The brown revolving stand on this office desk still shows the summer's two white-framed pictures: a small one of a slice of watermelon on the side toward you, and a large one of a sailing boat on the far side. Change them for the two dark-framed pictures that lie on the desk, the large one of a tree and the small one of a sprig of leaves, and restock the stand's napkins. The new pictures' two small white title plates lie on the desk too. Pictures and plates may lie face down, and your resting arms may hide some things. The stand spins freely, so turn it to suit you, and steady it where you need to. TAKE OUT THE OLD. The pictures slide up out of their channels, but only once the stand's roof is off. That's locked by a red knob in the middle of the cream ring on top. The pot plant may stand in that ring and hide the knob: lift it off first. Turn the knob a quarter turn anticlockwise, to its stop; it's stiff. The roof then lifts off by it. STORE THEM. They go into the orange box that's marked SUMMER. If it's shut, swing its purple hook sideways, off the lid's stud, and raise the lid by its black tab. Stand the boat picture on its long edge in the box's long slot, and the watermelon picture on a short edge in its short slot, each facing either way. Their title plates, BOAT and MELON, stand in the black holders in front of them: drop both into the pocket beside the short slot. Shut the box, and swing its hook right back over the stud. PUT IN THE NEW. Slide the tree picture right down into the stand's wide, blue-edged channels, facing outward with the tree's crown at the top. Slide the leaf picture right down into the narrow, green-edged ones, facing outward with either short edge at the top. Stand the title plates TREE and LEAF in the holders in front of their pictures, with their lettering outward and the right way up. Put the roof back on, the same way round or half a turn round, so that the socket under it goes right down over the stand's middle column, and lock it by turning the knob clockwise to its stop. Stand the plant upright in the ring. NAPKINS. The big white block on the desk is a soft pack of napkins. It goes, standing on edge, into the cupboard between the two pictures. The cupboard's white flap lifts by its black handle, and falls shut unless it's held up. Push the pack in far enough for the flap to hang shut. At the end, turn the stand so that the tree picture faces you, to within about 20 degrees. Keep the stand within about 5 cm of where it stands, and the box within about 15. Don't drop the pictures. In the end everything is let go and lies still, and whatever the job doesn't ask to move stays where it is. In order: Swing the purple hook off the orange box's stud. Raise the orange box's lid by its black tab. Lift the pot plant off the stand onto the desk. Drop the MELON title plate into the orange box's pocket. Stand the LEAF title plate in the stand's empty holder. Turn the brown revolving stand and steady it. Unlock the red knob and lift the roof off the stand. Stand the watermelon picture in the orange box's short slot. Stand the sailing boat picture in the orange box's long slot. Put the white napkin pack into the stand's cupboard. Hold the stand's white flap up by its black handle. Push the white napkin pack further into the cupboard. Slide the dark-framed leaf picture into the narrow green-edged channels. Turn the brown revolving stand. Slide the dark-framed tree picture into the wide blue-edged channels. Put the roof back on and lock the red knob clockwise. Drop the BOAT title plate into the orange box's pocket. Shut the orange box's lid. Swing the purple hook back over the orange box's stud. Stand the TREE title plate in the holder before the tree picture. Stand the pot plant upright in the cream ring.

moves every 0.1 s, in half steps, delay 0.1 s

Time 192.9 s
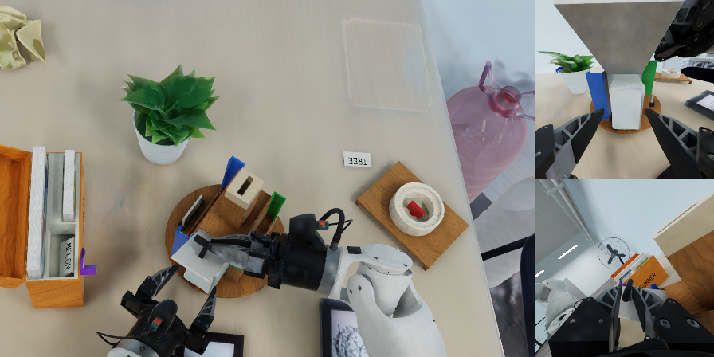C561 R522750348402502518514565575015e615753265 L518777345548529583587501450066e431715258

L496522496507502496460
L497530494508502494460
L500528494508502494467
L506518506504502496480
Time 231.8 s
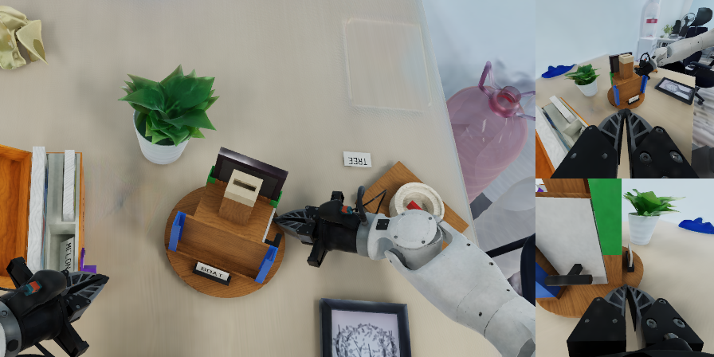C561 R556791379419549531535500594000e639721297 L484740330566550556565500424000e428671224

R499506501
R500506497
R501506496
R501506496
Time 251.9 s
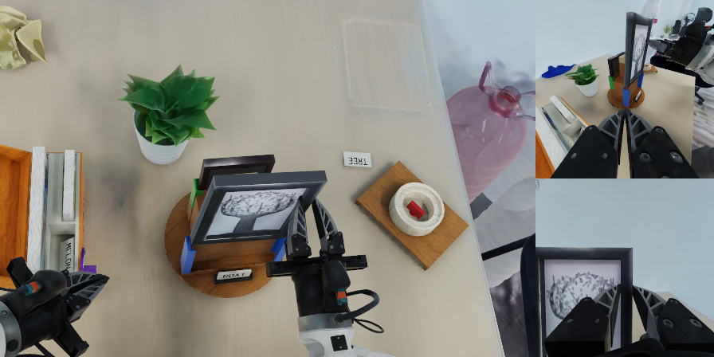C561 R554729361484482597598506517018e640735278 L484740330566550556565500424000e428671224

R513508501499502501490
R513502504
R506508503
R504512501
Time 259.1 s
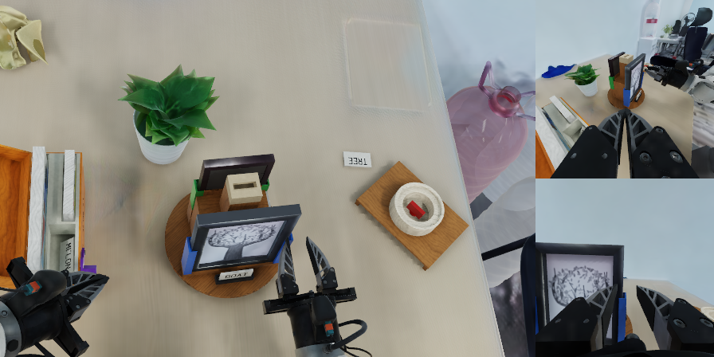C561 R557759357480488597598498520030e640738271 L484740330566550556565500424000e428671224

R499504496
R499502496
R499502496
R499502496
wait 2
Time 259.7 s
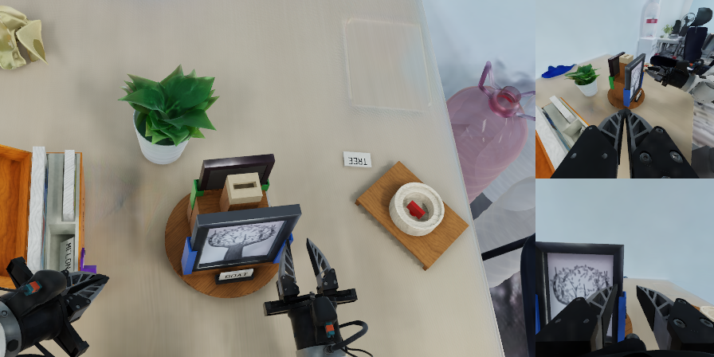C561 R557759356479488597598497521030e640738271 L484740330566550556565500424000e428671224

hold
R524510512490494496489
R550518526480488489489
R556506529486492489493
R557504530487492487500
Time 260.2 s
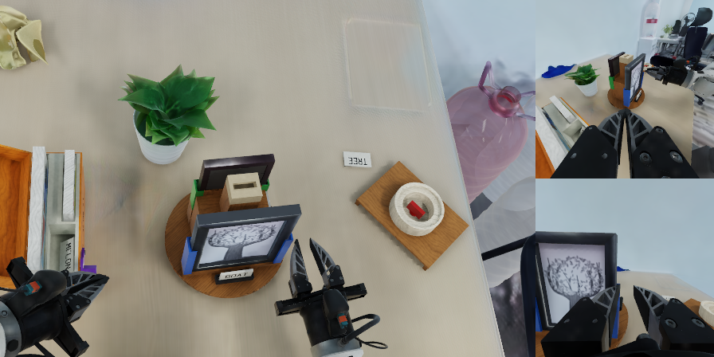C561 R562763358474499596596496526020e646731271 L484740330566550556565500424000e428671224

R559512532480488486500
R556504532484492488500
R557502530486492489500
R560510533480490486500
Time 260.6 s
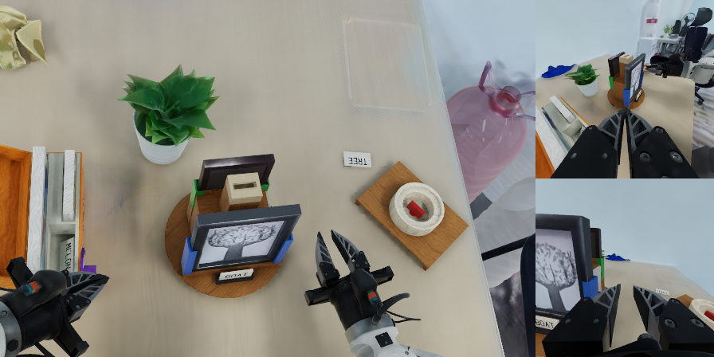C561 R572766363467515593594494534020e655719271 L484740330566550556565500424000e428671224

R556504532487494487500
R556502532487492487500
R560514533479488488500
R559502534486494489500
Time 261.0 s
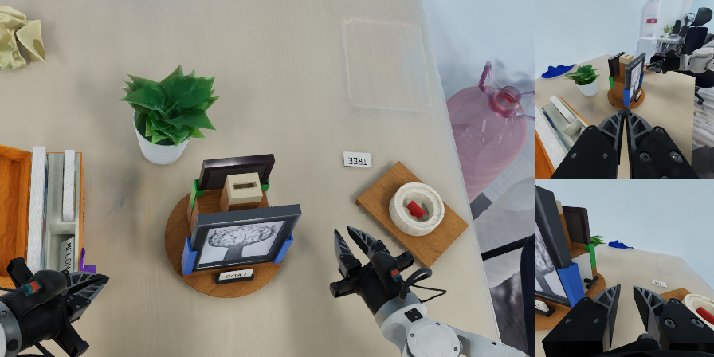C561 R580770367462529588590492542020e659710271 L484740330566550556565500424000e428671224

R559500534487494487500
R559510534480488486500
R557500536486494489500
R554500536487494490500
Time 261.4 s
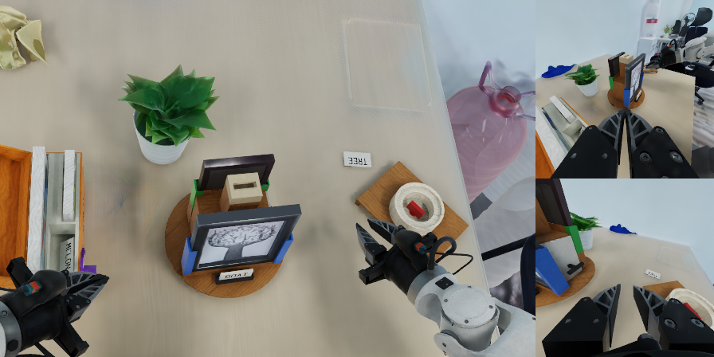C561 R591773372458545579586492551020e661702271 L484740330566550556565500424000e428671224

R557510533480488489500
R554502536486494489500
R553500537487494490500
R553510534480488489500
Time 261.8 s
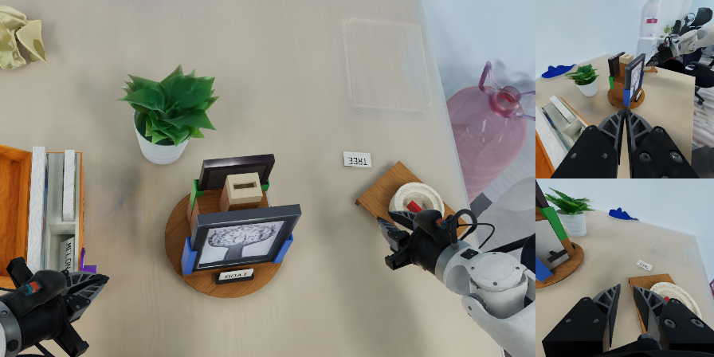C561 R603776377457560568581493558020e661700272 L484740330566550556565500424000e428671224

R546502536486492492500
R540498539487494493500
R542506532483490492500
R540502536486492492500
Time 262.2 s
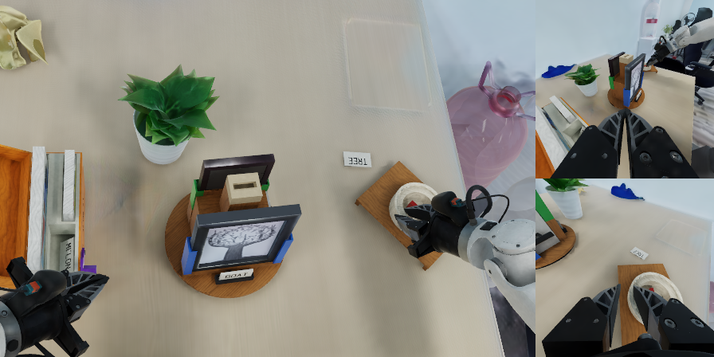C561 R613780382458572555576496565020e660702276 L484740330566550556565500424000e428671224

R517496528494496497500
R512496522496496499500
R517502517493494496500
R519500521493496496500
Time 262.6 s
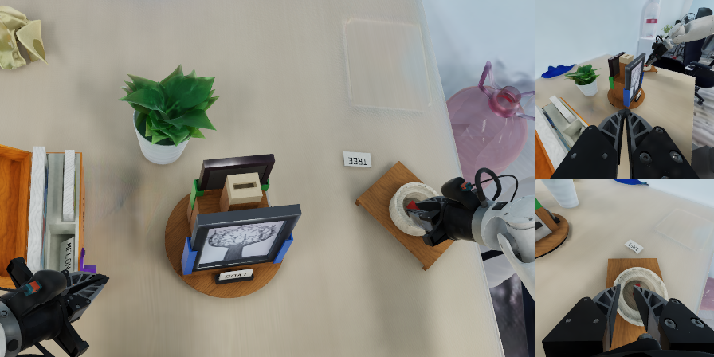C561 R619781385458577548574498568020e657704281 L484740330566550556565500424000e428671224

R512496520494498497500
R507498515497498497500
R504498513499498499500
R503498511497498500500
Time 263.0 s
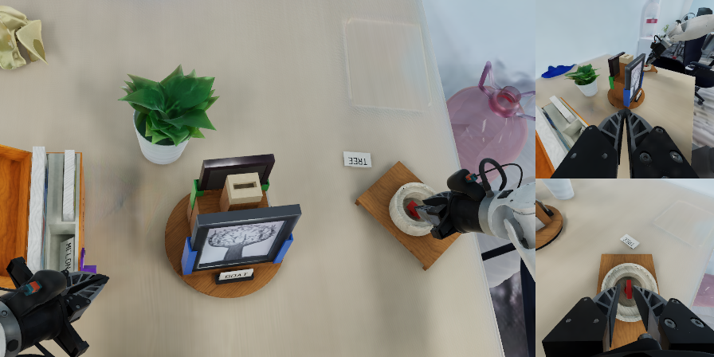C561 R623782387460581543572499569020e655705285 L484740330566550556565500424000e428671224

R504498513497498497500
R504498513497496497500
R503498511
R500496511
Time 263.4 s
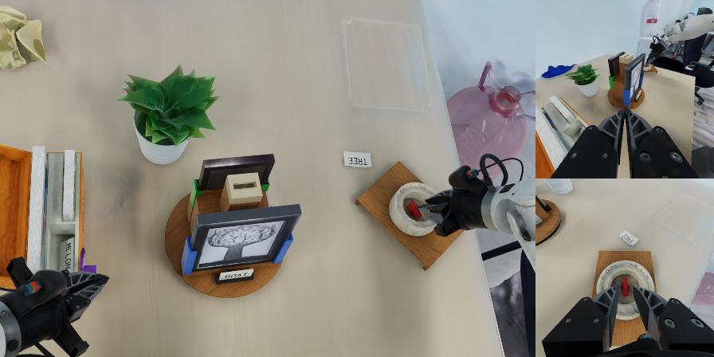C561 R625783388461583540571500571020e654706288 L484740330566550556565500424000e428671224

R497496506
R494496503
R496496504
R496498504
R497498503
R497498503
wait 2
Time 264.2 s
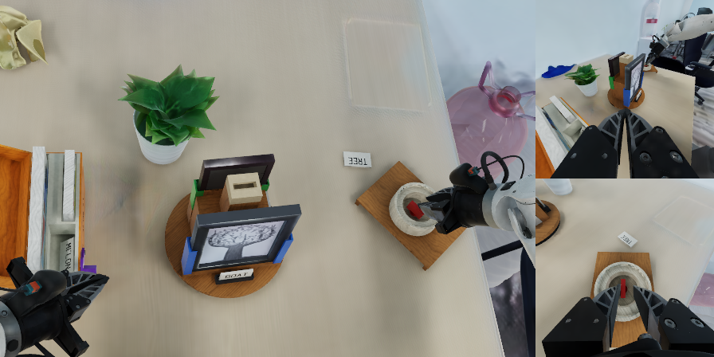C561 R625782389460583540571500571020e653706289 L484740330566550556565500424000e428671224

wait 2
R494510503
R490520504
R489524503
R492522500
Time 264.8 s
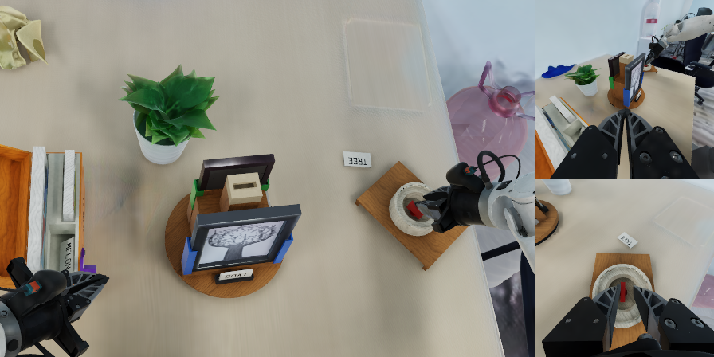C561 R624783390460582540571499571020e652707290 L484740330566550556565500424000e428671224

R492518500
R494516500
R494516500
R496514499
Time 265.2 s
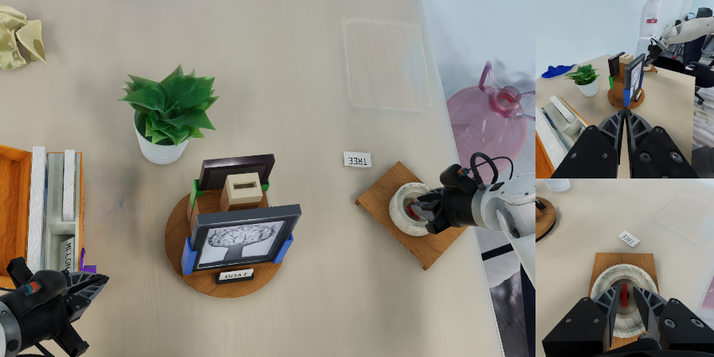C561 R622786391460582540570499571020e651708291 L484740330566550556565500424000e428671224

R494514500
R497512500
R499508499
R500506497
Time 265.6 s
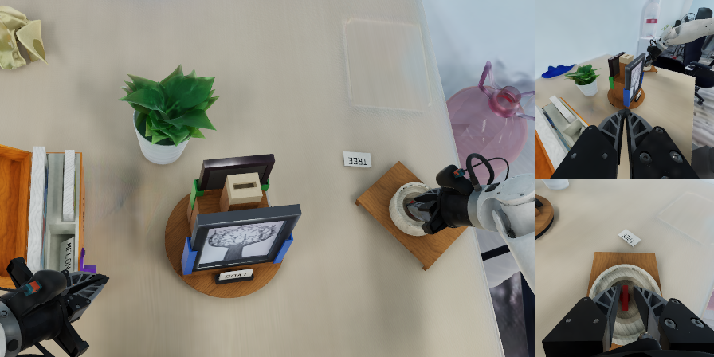C561 R622788391460582540570500571020e650709292 L484740330566550556565500424000e428671224

R500504497
R500504497
hold
hold
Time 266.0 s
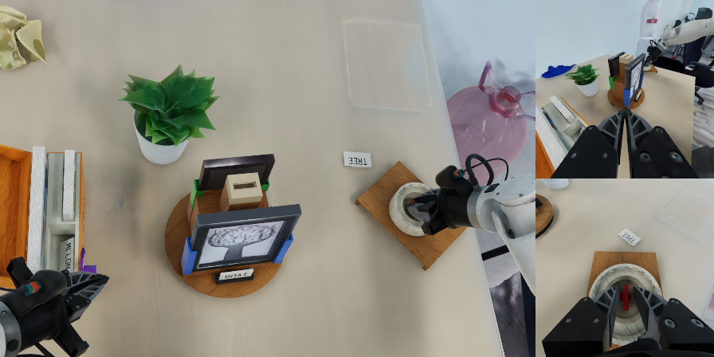C561 R622789391460583540570500571020e650709292 L484740330566550556565500424000e428671224

R500502500499500499480
R500500500499500499480
R499498501500500500492
R500498500500500500493
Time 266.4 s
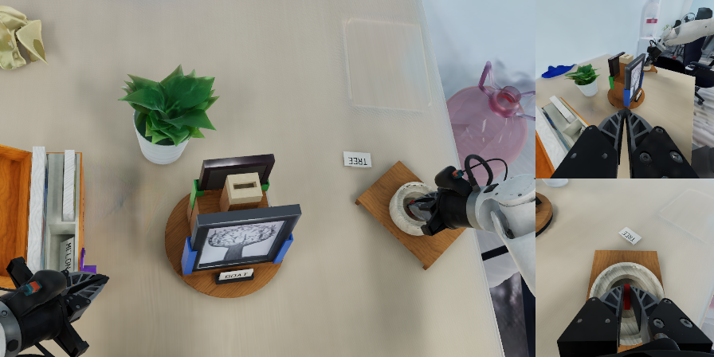C561 R621789391461583539570500571008e650709292 L484740330566550556565500424000e428671224

R500498500500500500493
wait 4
R501474501
R501448501
R503432506
R506430506
R504458504
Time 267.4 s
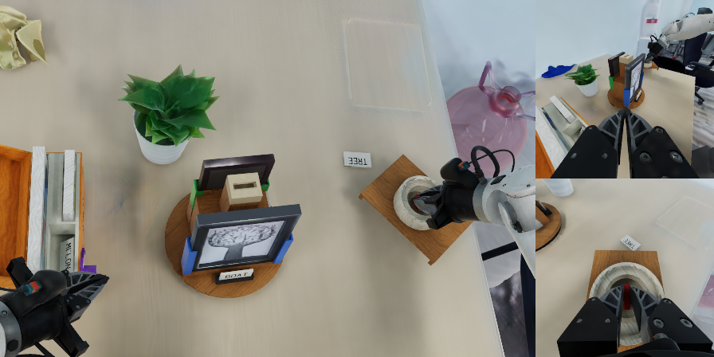C561 R621780390461583539570500571008e652706290 L484740330566550556565500424000e428671224

R504482504
hold
hold
R489492503501498501493e500498503
R455470506503490506493e495492511
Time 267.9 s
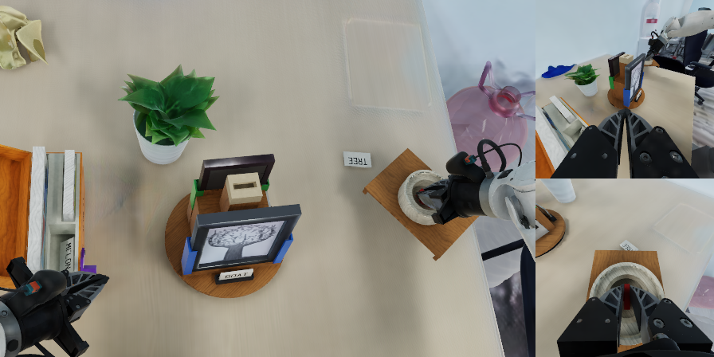C561 R621777391460583539570500571008e653704290 L484740330566550556565500424000e428671224

R411438511504478510493e491480524
R373406513506468514493e485470536
R352380510510460515493e481458543
R346366496512456514493e478448543
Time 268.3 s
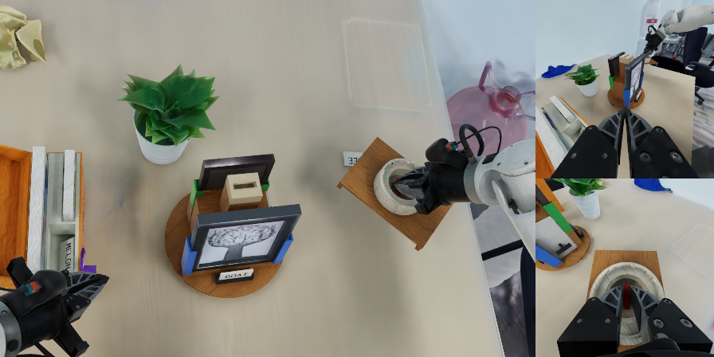C561 R603765391448579532557504582008e651700294 L484740330566550556565500424000e428671224

R355362480510454510493e478440540
R372366468509454506493e478434537
R396380461509458503493e481434529
R419398460508466500493e483438520
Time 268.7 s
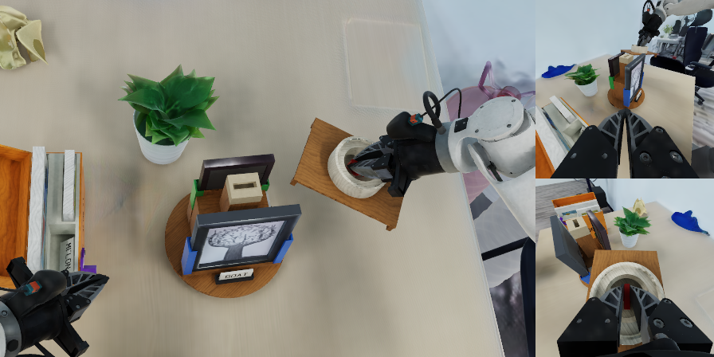C561 R576742384436575516529504596008e647689301 L484740330566550556565500424000e428671224

R443422467506474497493e487450513
R467450479504484499493e490468507
R486476495503494500493e497486503
R496494499
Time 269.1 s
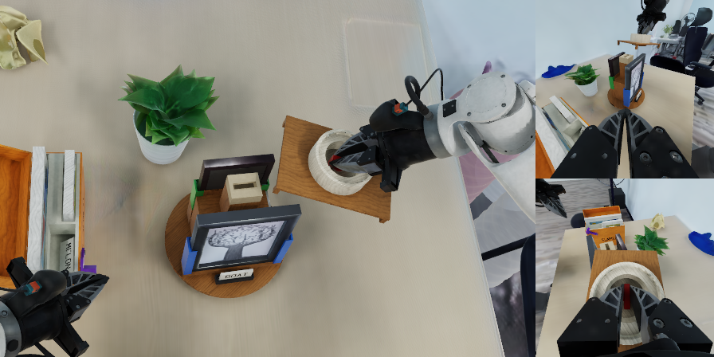C561 R566730378434575508514502599008e645681304 L484740330566550556565500424000e428671224

hold
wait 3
R477498498500494500493e489492512
R426498487499480499493e458474535
R371498473500466494493e422448558
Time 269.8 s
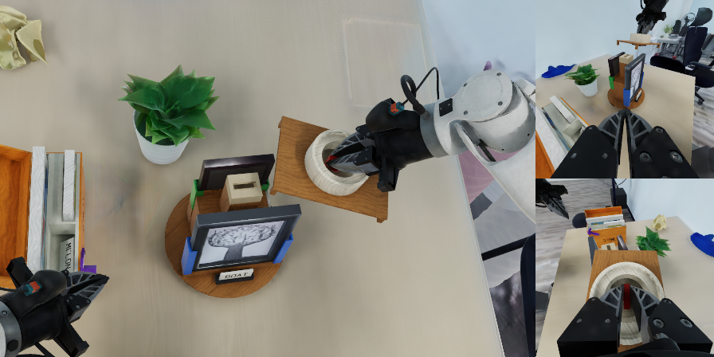C561 R565730377434575507512502599008e644680304 L484740330566550556565500424000e428671224

R347496463503460489493e391426564
R359494464507462484493e379414553
R393492475510470481493e387418533
R436492488510480484493e421444515
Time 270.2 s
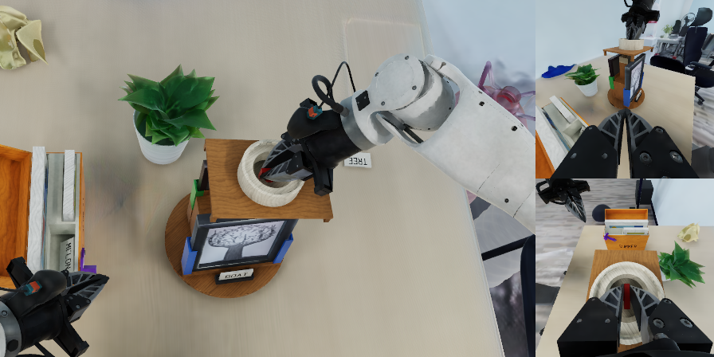C561 R537731370441580490487503599008e625667315 L484740330566550556565500424000e428671224

R472492498507492493493e462474505
R493496502
hold
hold
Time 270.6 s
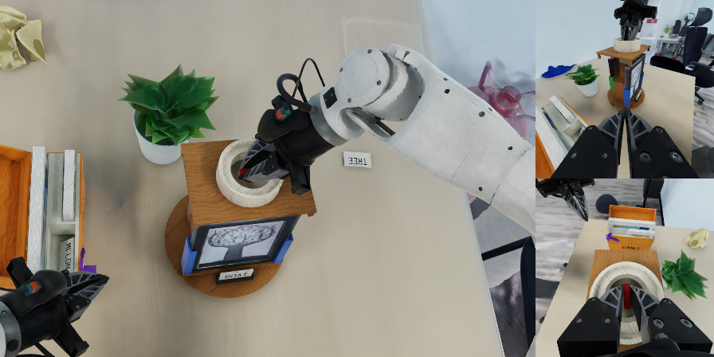C561 R531730369445583490481500598008e616661317 L484740330566550556565500424000e428671224

hold
R501504501
R501508501
R501512501
R501512501
R500514500
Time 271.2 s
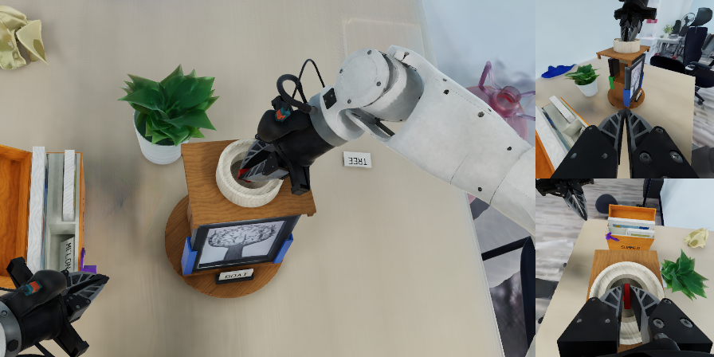C561 R532731370445583490481499598008e616661317 L484740330566550556565500424000e428671224

R500514500
R501512499
R501512499
R501514499
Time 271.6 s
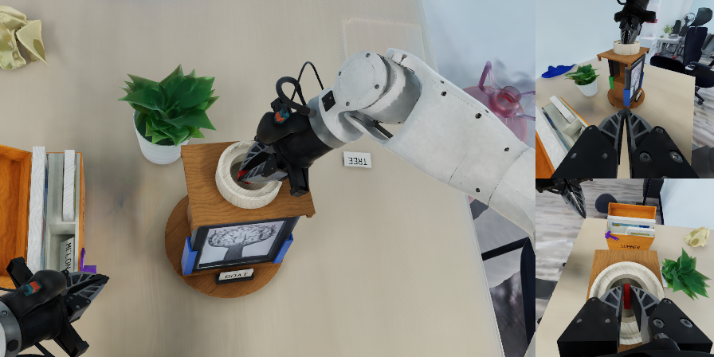C561 R532732370445583490481499598008e616662318 L484740330566550556565500424000e428671224

R500514497
R501518499
R503522497
R504524496499498496493
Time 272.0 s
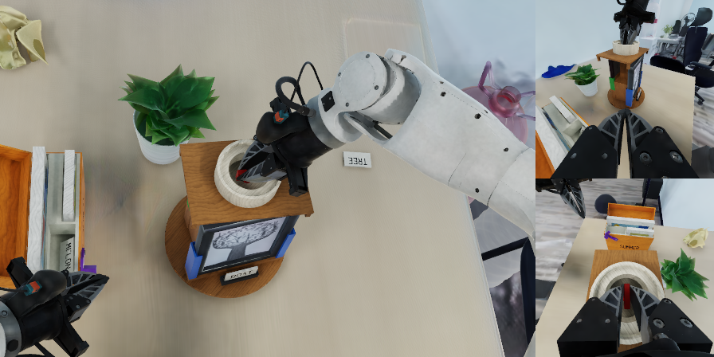C561 R531733370444582491481498598008e616662318 L484740330566550556565500424000e428671224

R500500500500500500493
hold
hold
hold
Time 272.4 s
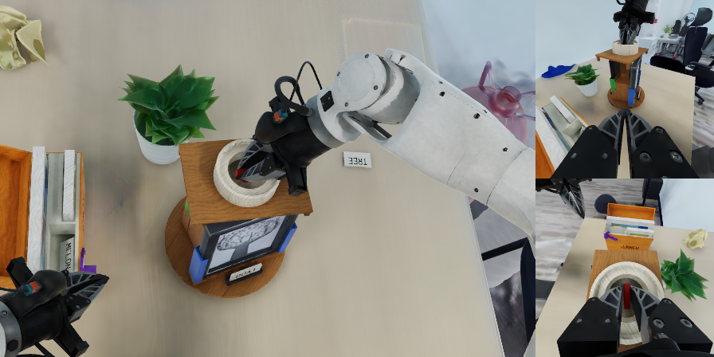C561 R531733371444583491481498598008e616662318 L484740330566550556565500424000e428671224

R501498499
R500496500
R500496500
R500496503
R500496503
R499496501
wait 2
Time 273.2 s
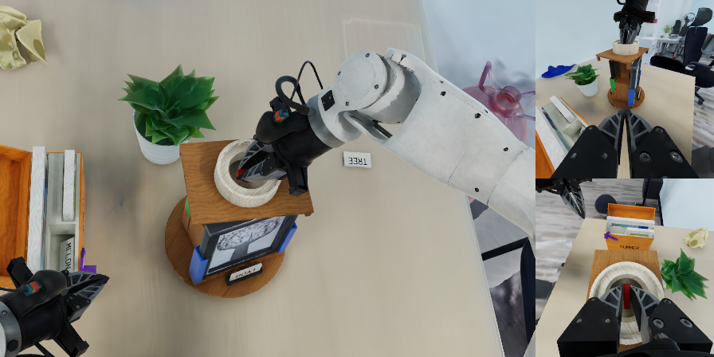C561 R531732370444583491481498598008e616662318 L484740330566550556565500424000e428671224

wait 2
R503500497500486500493
R503500494499474499493
R504504496497470497493
R501508493497470497493
